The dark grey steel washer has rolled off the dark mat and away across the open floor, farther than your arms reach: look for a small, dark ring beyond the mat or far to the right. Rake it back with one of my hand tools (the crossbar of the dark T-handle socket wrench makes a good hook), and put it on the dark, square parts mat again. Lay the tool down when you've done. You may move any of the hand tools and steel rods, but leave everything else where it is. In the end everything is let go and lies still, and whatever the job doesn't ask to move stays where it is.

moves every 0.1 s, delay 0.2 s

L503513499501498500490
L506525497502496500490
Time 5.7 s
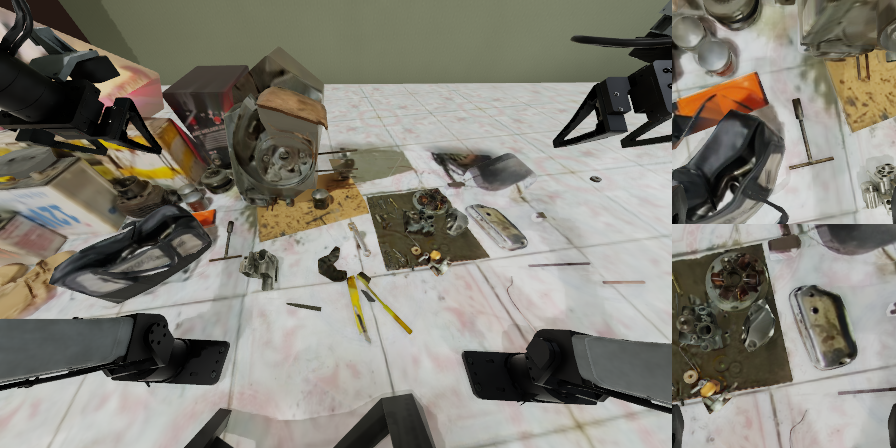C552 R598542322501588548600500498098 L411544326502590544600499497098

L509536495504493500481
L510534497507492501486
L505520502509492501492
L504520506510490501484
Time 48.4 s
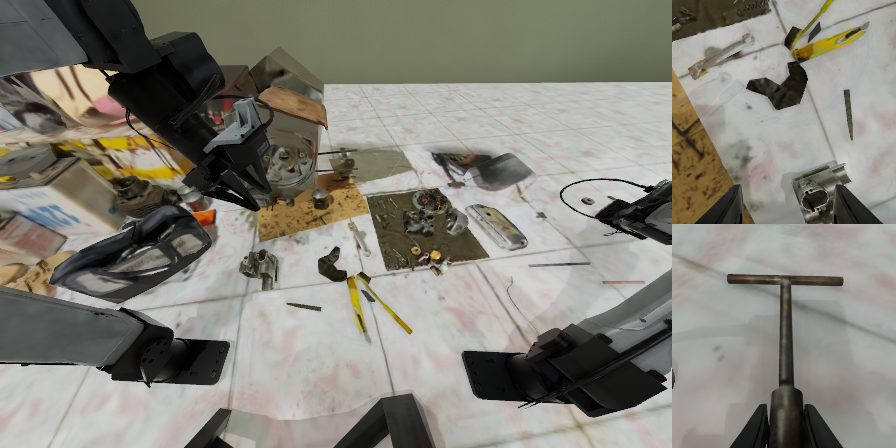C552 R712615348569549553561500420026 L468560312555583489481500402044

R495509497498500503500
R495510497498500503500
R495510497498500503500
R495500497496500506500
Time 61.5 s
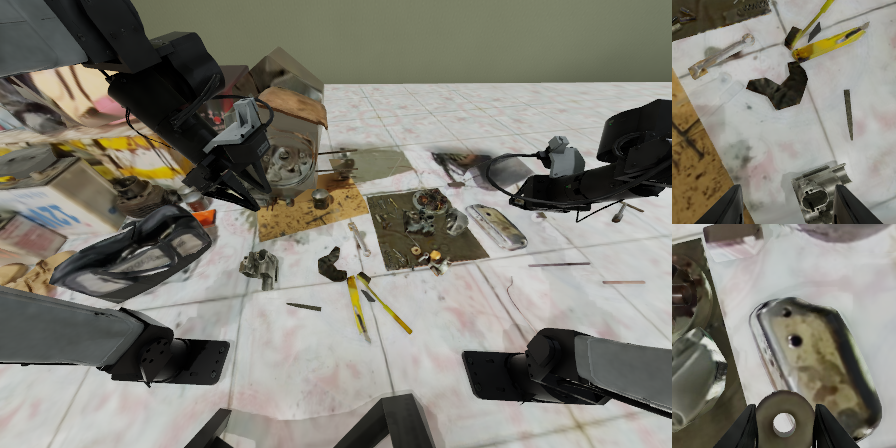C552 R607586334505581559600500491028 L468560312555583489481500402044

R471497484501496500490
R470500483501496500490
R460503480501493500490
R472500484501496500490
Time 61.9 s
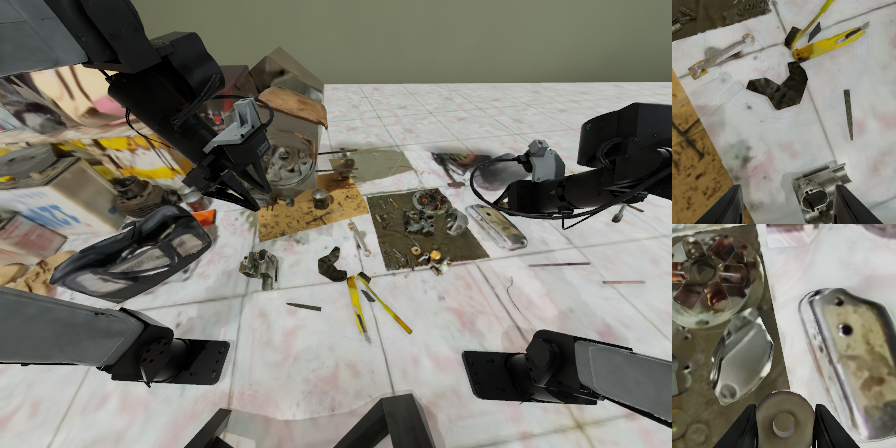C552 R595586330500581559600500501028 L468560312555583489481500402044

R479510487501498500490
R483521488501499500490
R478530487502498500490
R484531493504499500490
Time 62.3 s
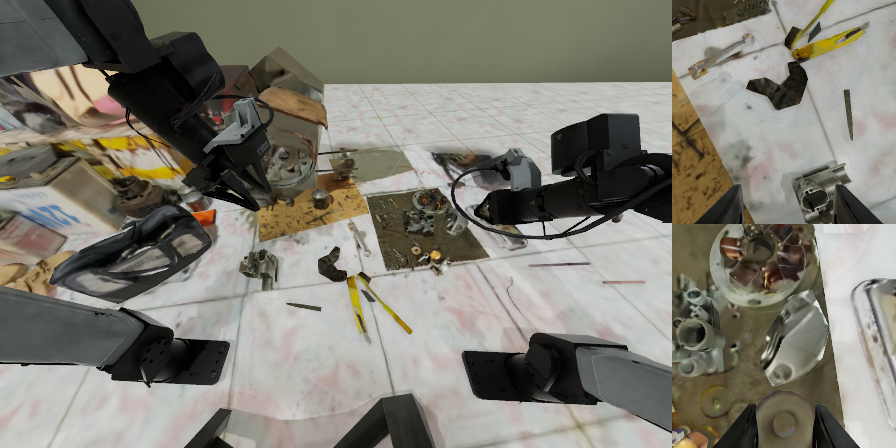C552 R584589326494582557600500509028 L468560312555583489481500402044

R492527501507501500490
R499520507508503500490
R500518508508503500490
R500513509508503500490
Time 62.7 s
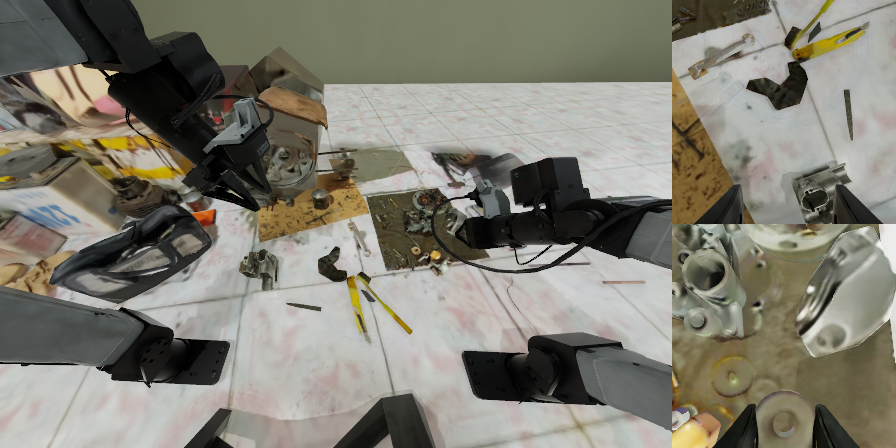C552 R578602321492584553599501513028 L468560312555583489481500402044

R500511509508502501490
R501508508507502501490
R501504507507502501490
R501502506507502500490
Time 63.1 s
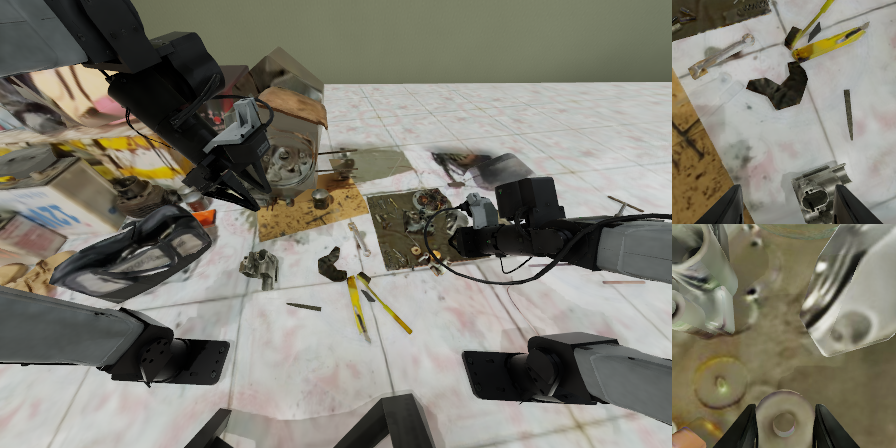C552 R578610321493584554599500512028 L468560312555583489481500402044

R501502506506501500490
R501503504505501500490
R502504504505501500490
R502504503505501500490
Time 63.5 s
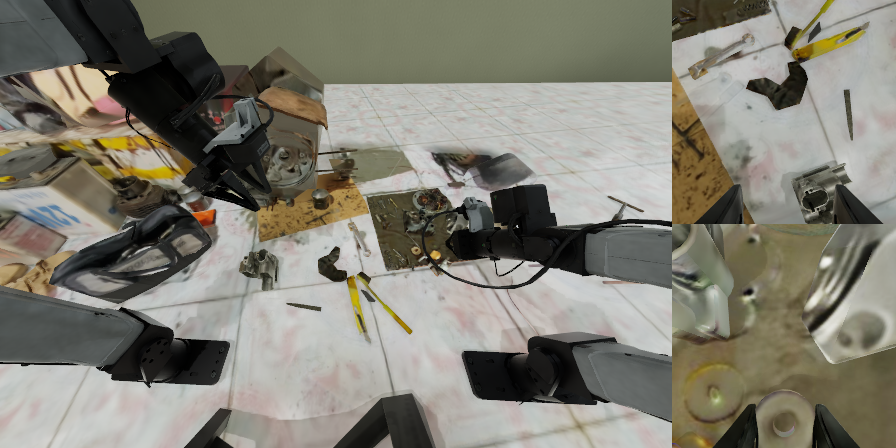C552 R578613322493583556599500512028 L468560312555583489481500402044

R502501503504501500490
R502498503504501500490
R502495503505501500490
R502495503504501500490
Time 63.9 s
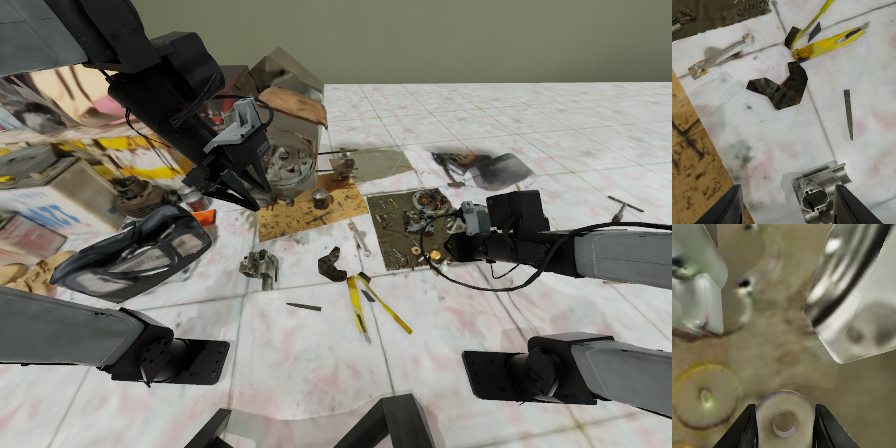C552 R578616322493582556599500512028 L468560312555583489481500402044

R502496501504501500490
R502496501503501500490
R502496501503501500490
R502496501503501500490
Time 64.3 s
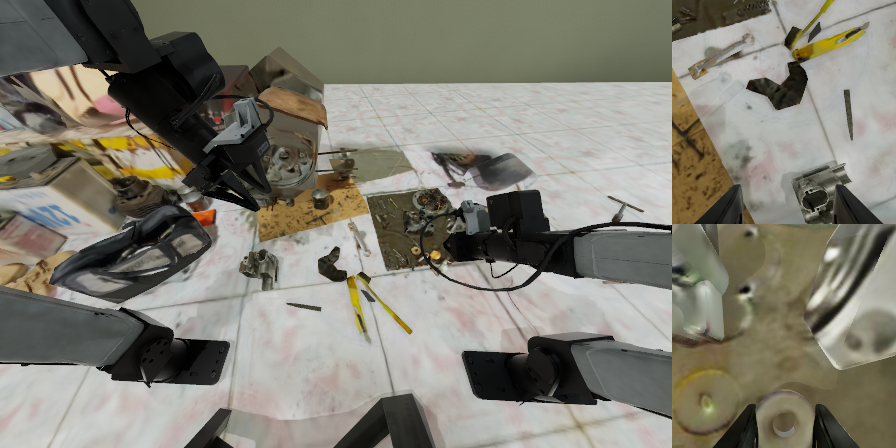C552 R578615323493582557599500512028 L468560312555583489481500402044

R502496501503501500490
R502496500503501500490
R502496501503501500490
R502496501503501500490
R502496501503501500490
R502496501503501500490
R502496501503501500490
R502496500
R502496500
R502496501
R502498501
R501498501
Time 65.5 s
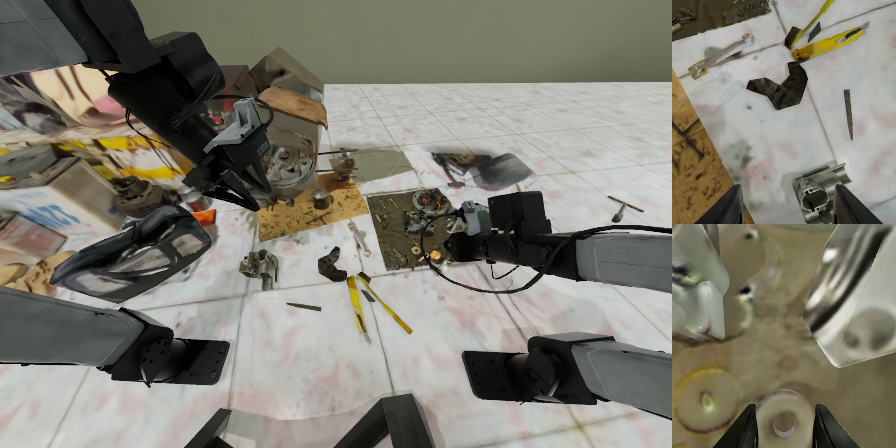C552 R578615322493581558599500512028 L468560312555583489481500402044

R501498501
R502498501
R501498501
R501498501
R501498501
R501498501
R501498501501501500517
R501498501501501500517
R501499501501501500516
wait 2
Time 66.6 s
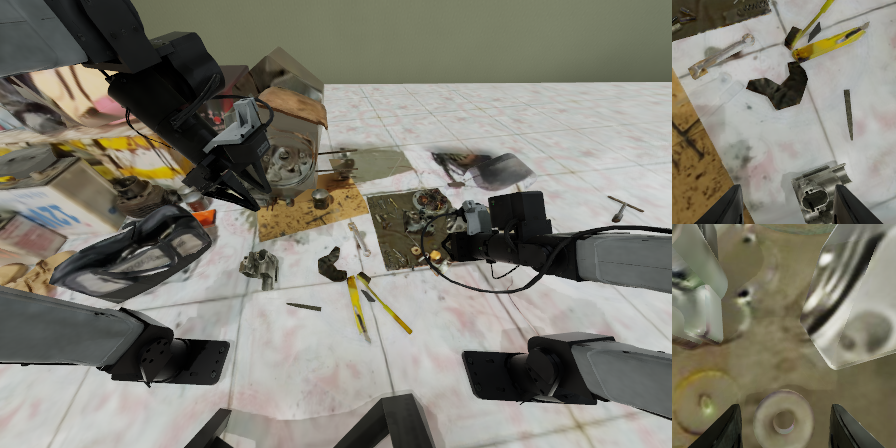C552 R578615323493581559599500511043 L468560312555583489481500402044

hold
hold
R500486499
R500472499
R500458500
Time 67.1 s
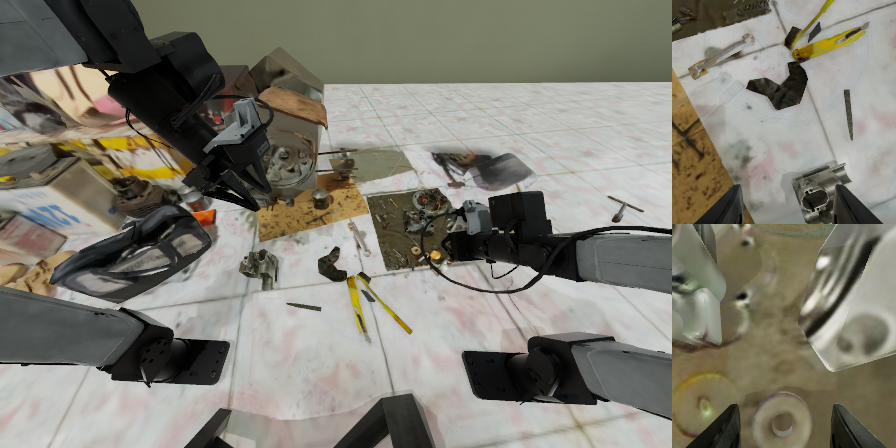C552 R578614323494580559599500511044 L468560312555583489481500402044

R500450501
R500453497496500500500
R501459491493500500500
R501477489492500499500
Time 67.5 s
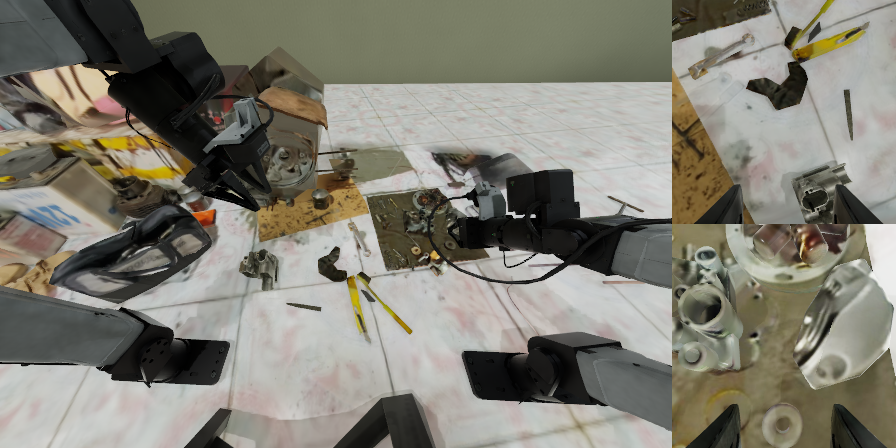C552 R578600325493576564599500511044 L468560312555583489481500402044

R501492489493500499500
R501503489493500500500
R501503492495499500500
R500500496497499500500
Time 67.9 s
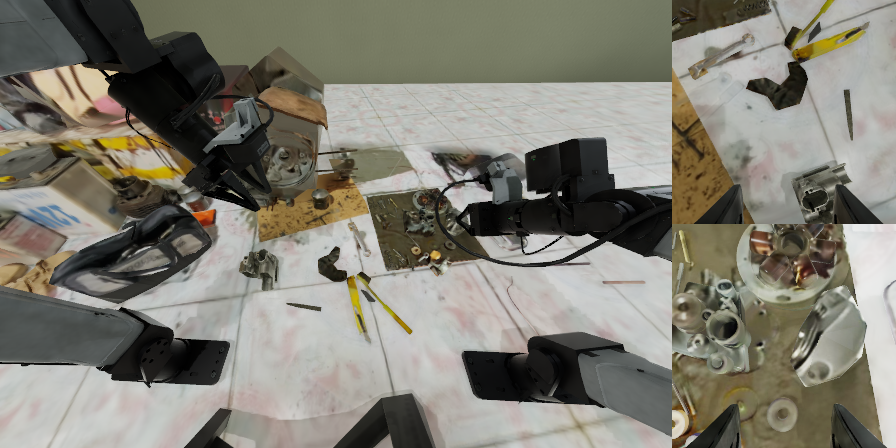C552 R578592324494578562599500510044 L468560312555583489481500402044

R499499498
R499498498
R500498499
R500498499
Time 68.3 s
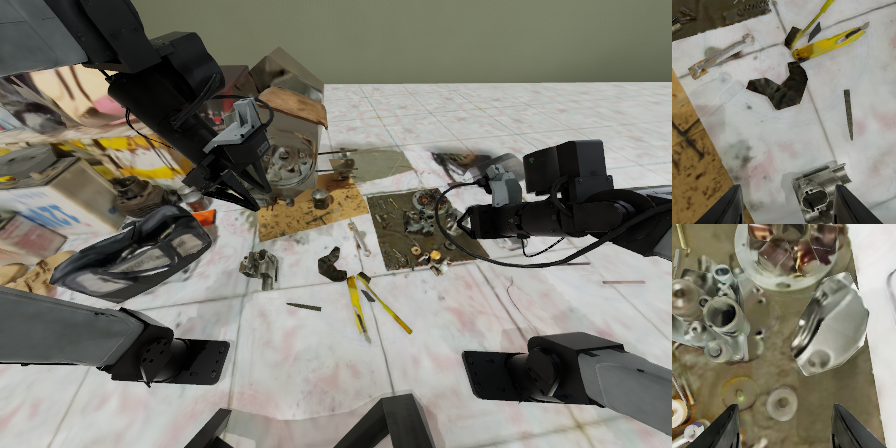C552 R578593323494580560599500510044 L468560312555583489481500402044

R499498499
R499498499
R499498499
R499498499
R499498499
R500498499
R500498499
R499498499
R499498499
R499498499
R500498499
R500498499
R500498499
R499498499
R499498499
R499497499
R499497500
R499497500
R500496501
R500496501
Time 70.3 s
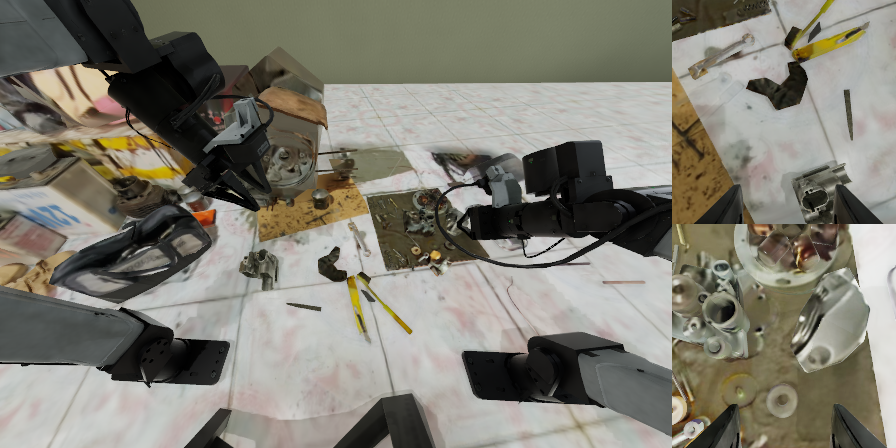C552 R578593323494580559599500510044 L468560312555583489481500402044

R500496501
R499496501
R499496501
R499496501
R499496501
R499496502
R499496502
R499498501
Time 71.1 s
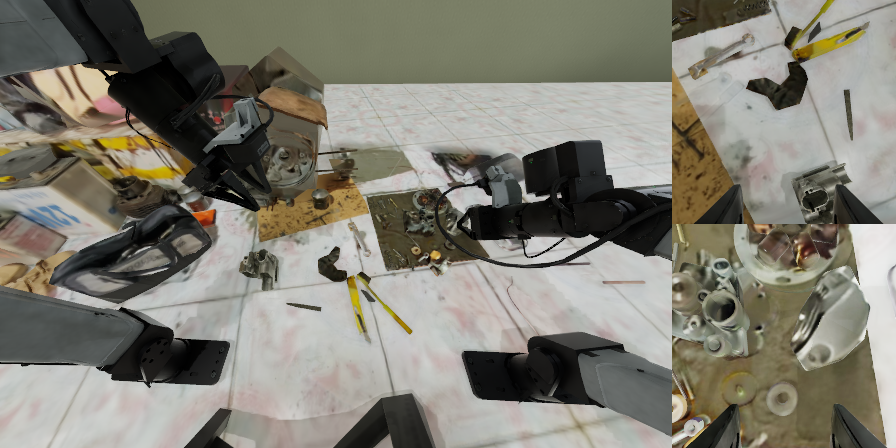C552 R578593323494580559599500510044 L468560312555583489481500402044

hold
hold
hold
hold
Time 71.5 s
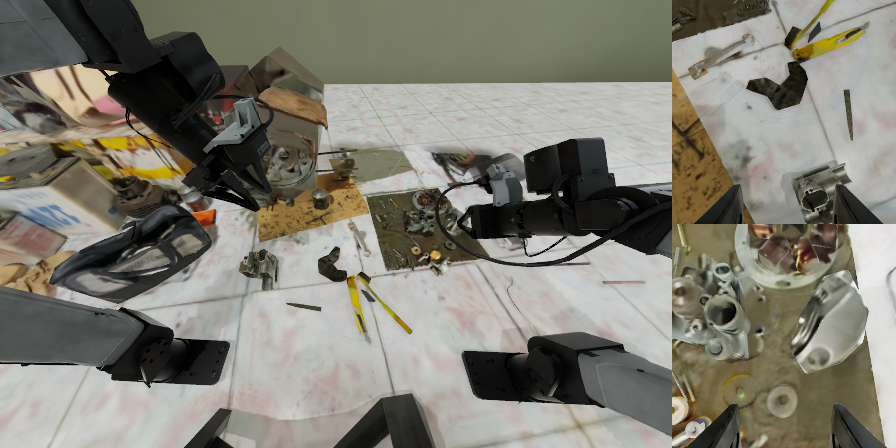C552 R578592323494580560599500510044 L468560312555583489481500402044

done
